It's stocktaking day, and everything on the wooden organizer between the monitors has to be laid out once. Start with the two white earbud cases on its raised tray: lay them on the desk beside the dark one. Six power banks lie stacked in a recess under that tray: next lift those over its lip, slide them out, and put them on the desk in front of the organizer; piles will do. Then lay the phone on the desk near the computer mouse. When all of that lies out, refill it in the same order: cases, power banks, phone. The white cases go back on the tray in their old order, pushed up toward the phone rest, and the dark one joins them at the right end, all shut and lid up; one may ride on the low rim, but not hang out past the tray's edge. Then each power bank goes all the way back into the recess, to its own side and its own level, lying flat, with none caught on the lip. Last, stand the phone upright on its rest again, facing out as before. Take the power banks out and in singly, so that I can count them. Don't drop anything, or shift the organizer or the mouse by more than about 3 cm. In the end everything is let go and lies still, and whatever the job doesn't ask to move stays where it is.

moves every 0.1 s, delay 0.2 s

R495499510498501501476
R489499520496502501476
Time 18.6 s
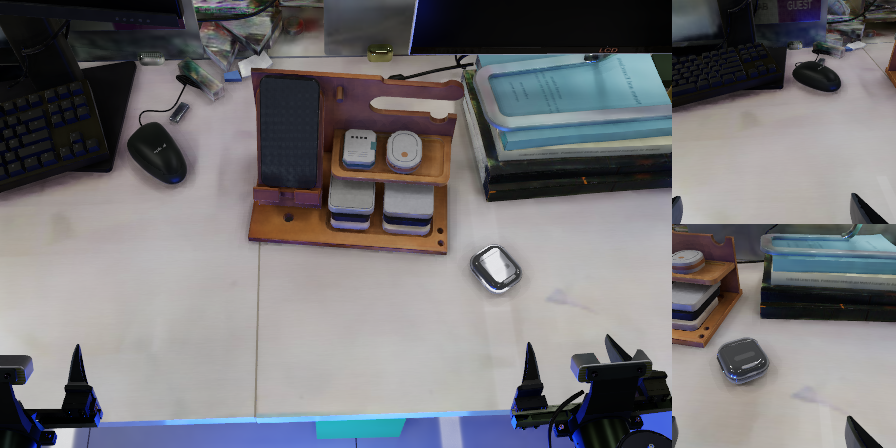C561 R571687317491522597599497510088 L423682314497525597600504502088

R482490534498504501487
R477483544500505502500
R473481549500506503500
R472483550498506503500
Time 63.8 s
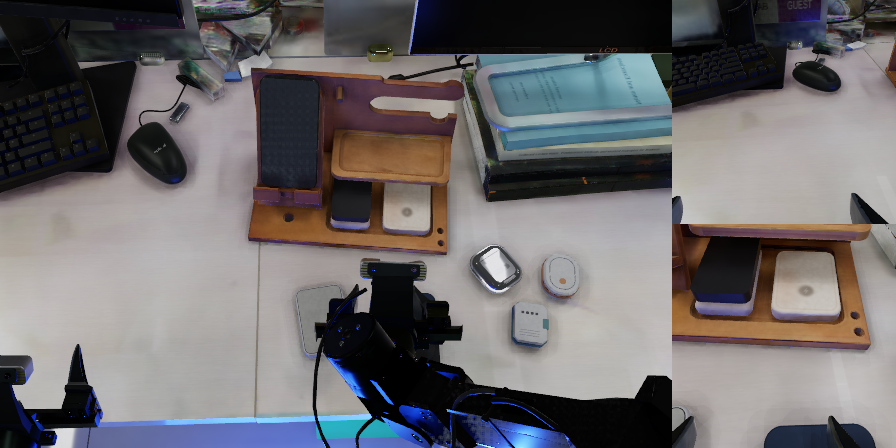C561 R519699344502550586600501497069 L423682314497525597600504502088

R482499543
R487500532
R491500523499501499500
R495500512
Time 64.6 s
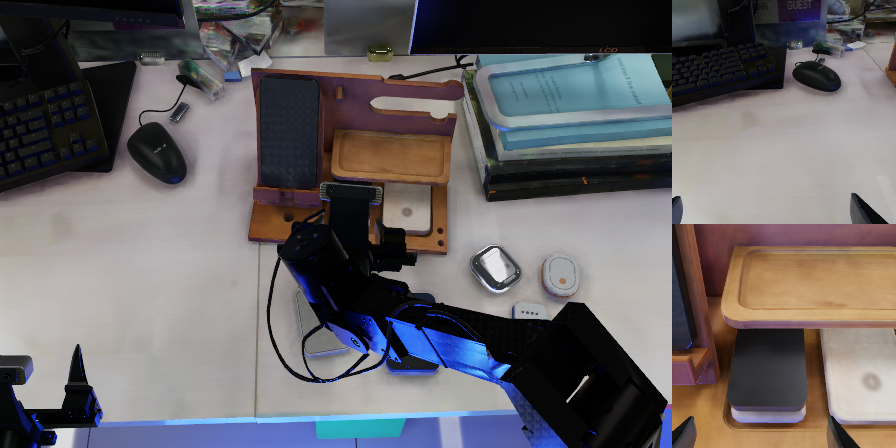C561 R510698364505550586600501494069 L423682314497525597600504502088

R502508508500500500492
R502515514500500500492
R501514517
R500507517
R499501517
R500501516
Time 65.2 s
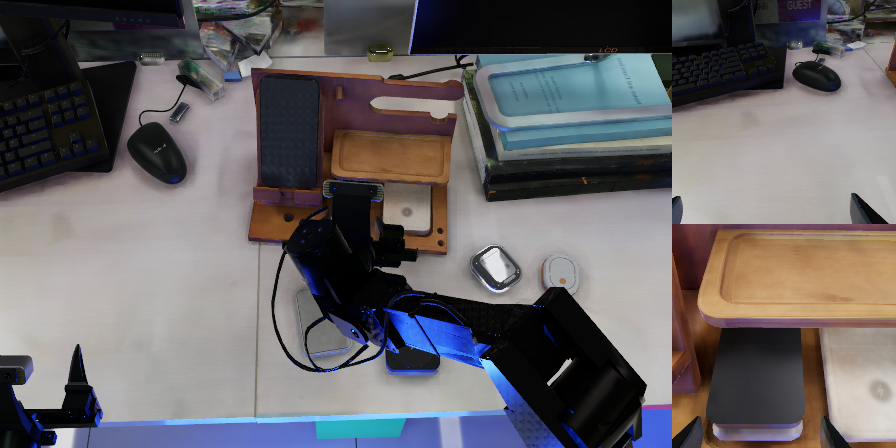C561 R511704369506551586600500493062 L423682314497525597600504502088

R499501510
R498500505
R498498502501500501471
R498498502501500501471
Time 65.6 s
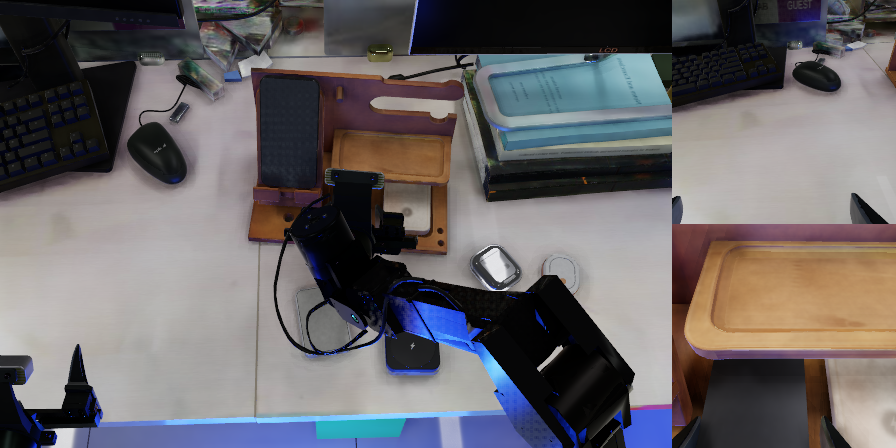C561 R511705373506551586600500493062 L423682314497525597600504502088

R499498502501500501480
R499498502501500501480
R499498501500500501479
R499493501
R500488501501501500490
R501487500
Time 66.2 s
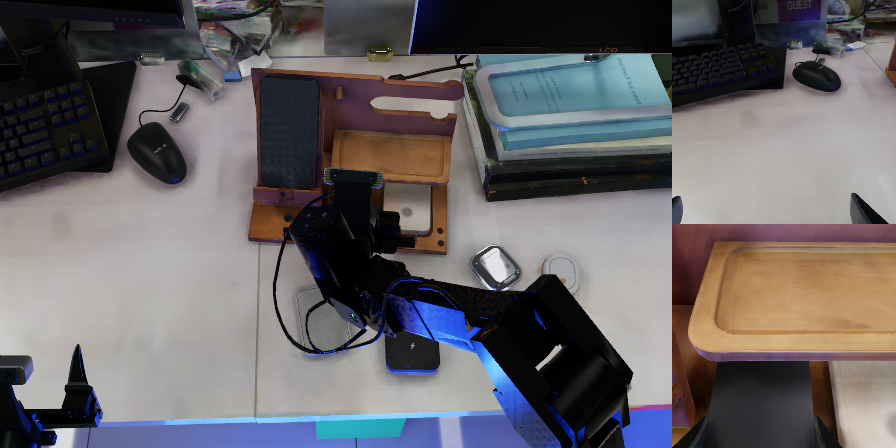C561 R511704373505551586600500494054 L423682314497525597600504502088

R501485500
R501487501
R501490501
R501492500
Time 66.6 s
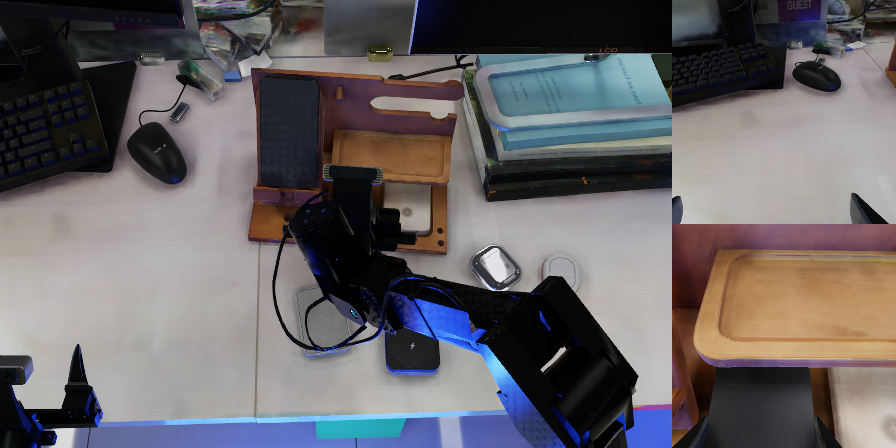C561 R511702373505551586600500494054 L423682314497525597600504502088

R501492501
R501492501
R501494501
R500496500
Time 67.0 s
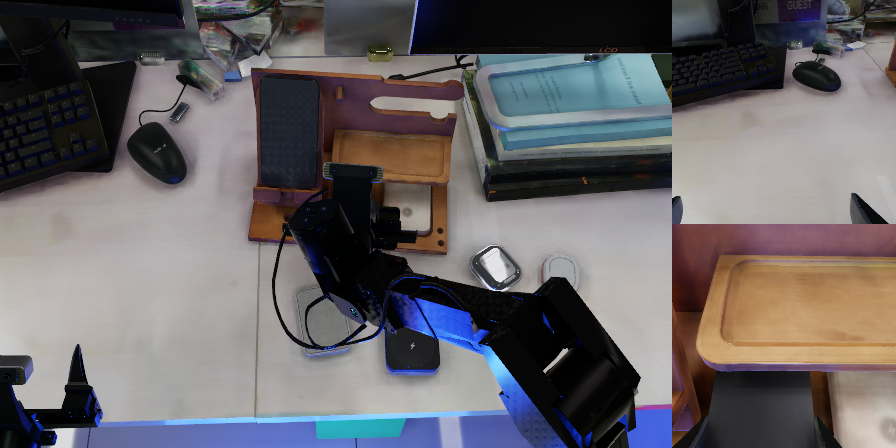C561 R511701373505551586600500494054 L423682314497525597600504502088

hold
hold
hold
hold
